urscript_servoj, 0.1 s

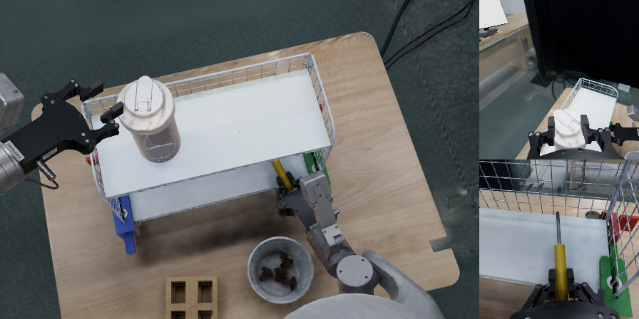R joints -21 16 -29 -106 13 13 -20, 396 -91 111, 89 18 -42, 20 -98 0, 15. L joints -70 81 61 -108 -80 22 -37, 454 170 517, 47 -84 -28, -87 -50 0, 35. Camera 110 77 1217, 30 -8 -95, -25 -97 0
servoj([-0.3741, 0.2863, -0.5006, -1.8517, 0.2198, 0.2192, -0.3565]) # right
rq_move(203) # right
servoj([-1.2179, 1.4146, 1.0729, -1.8843, -1.4035, 0.3816, -0.6524]) # left
rq_move(130) # left

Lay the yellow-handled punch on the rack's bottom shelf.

servoj([-0.3286, 0.2714, -0.4957, -1.7989, 0.2292, 0.2160, -0.3380]) # right
rq_move(255) # right
